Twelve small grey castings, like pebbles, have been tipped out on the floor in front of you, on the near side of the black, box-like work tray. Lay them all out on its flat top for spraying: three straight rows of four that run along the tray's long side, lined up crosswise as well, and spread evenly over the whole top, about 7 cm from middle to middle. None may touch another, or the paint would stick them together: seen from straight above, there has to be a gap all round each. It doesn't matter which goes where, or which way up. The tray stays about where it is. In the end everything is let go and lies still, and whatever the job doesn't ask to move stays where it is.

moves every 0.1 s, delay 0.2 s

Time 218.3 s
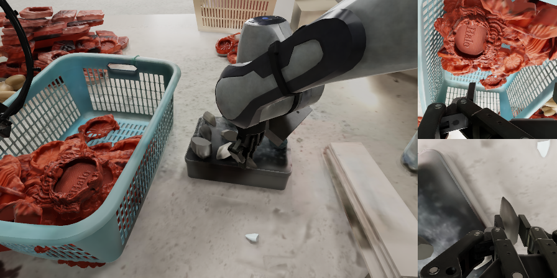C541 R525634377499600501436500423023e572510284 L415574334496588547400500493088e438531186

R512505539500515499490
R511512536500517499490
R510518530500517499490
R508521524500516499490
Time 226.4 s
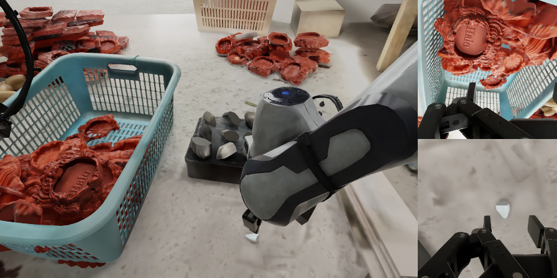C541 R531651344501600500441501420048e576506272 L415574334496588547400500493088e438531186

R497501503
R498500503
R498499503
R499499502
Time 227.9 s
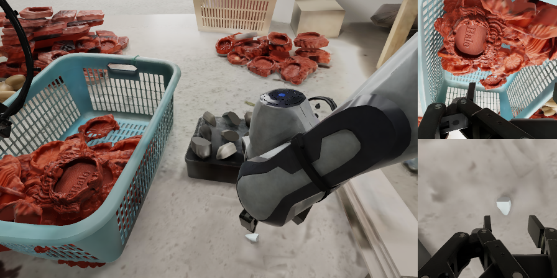C541 R529652345500600501441501420048e575506274 L415574334496588547400500493088e438531186

R500526499
R500532501
R499534502
R499532502
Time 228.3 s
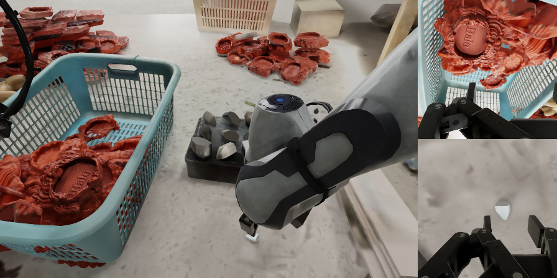C541 R530656344501600499440500420048e573507277 L415574334496588547400500493088e438531186

R498526503
R498521504
R497514505
R497510505
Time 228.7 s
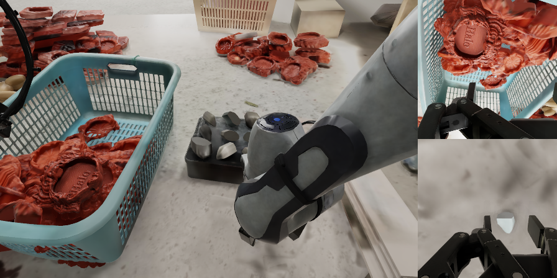C541 R530665344501600499440500420048e569510283 L415574334496588547400500493088e438531186

R497505504
R497503504
R497501503
R497500503
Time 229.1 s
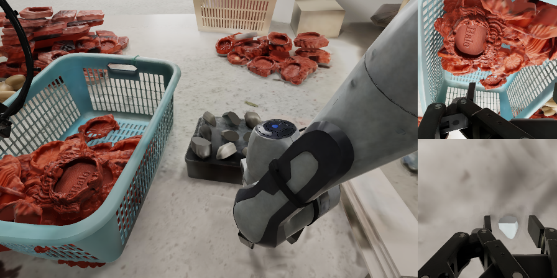C541 R530668344501600499439500420048e567512286 L415574334496588547400500493088e438531186

R497500503
R497501503
R498501502
R499502501
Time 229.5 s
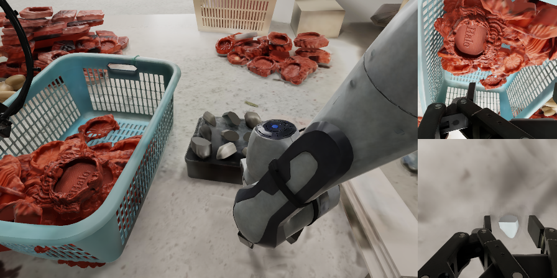C541 R530668344501600500439500420048e566512286 L415574334496588547400500493088e438531186

R499501500500499501460
R500501499499499500460
R500500499499499500460
R500499499500500500470
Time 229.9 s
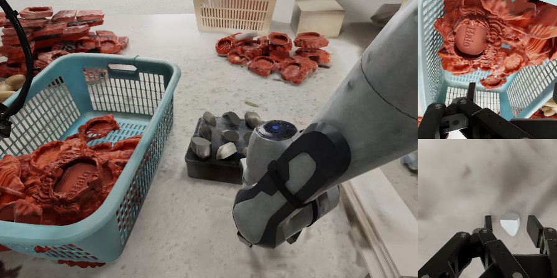C541 R530668345500600500440500420038e566512287 L415574334496588547400500493088e438531186

R500500499500500500477
R500499499500500500477
R500499499500500500477
hold
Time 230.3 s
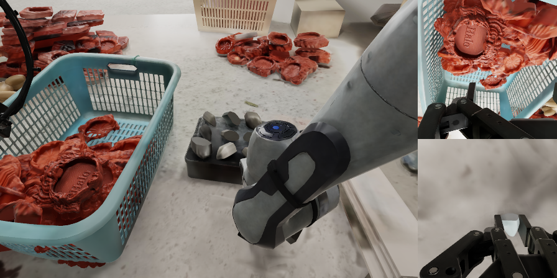C541 R529668345500600500440500420024e566512287 L415574334496588547400500493088e438531186

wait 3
R501494500
R501489500
R501478500
R501467500
R502453502
R502443503
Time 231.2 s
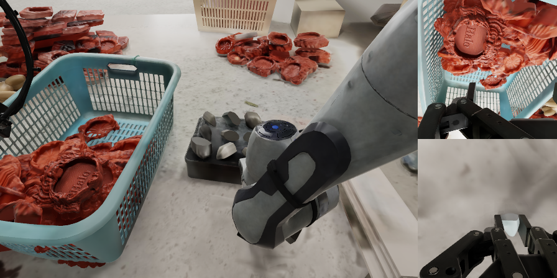C541 R529667345500600500440500420024e567512286 L415574334496588547400500493088e438531186

R503439508
R504440512
R505457510
R506474507
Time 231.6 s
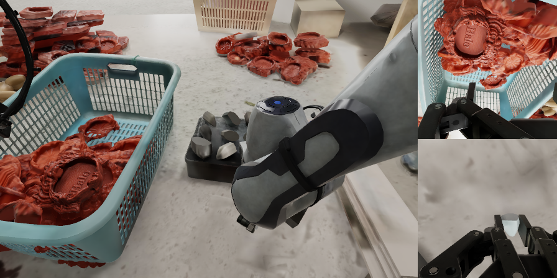C541 R528655346499600500440499420024e572508278 L415574334496588547400500493088e438531186

R507488503
R507496501
R507497501
R506497502
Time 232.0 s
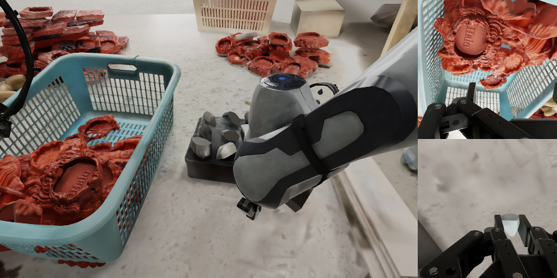C541 R528647348498600500440499420024e576506272 L415574334496588547400500493088e438531186

R504496502
R502496502
R500496501
R499497500
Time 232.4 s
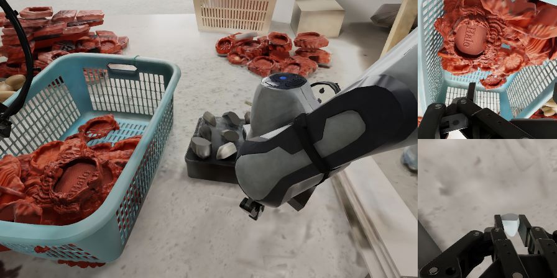C541 R529647348500600500440500420024e576506272 L415574334496588547400500493088e438531186

R499498499
hold
hold
hold
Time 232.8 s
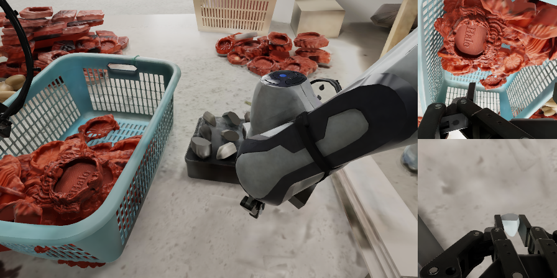C541 R529646349500600500440500420024e577506272 L415574334496588547400500493088e438531186

hold
hold
hold
hold
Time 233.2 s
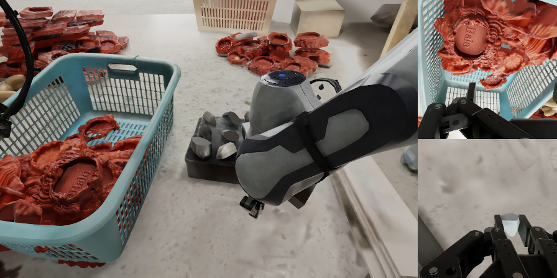C541 R529646349500600500441500420024e577505272 L415574334496588547400500493088e438531186

R505493508500504500490
R509486517500507500490
R514479528500510500490
R517474538500510500490
R514478534500509500490
R516482537500508500490
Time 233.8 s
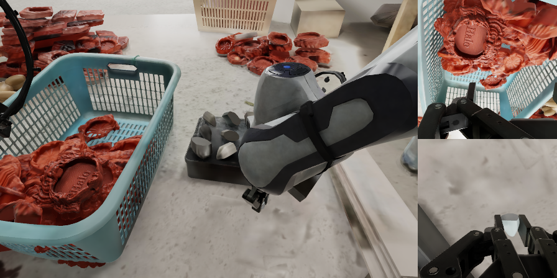C541 R532642352500600500436500423024e578505272 L415574334496588547400500493088e438531186

R517486539500508500490
R518488543500508500490
R519494548499506499490
R519500551499503499490
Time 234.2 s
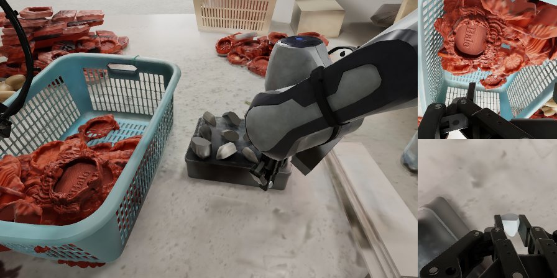C541 R537635362499600501430500429024e579505272 L415574334496588547400500493088e438531186

R519506554
R514510544
R514514544
R514515545
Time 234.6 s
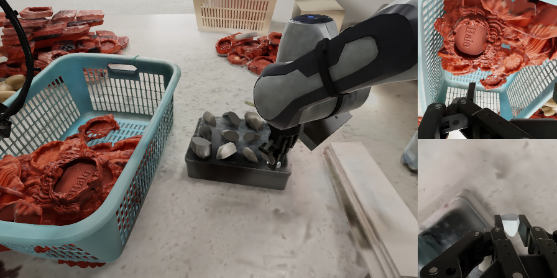C541 R543631374500600502426501432024e579506276 L415574334496588547400500493088e438531186

R512514543
R511521540
R507527534498499502490
R503530528498499502490
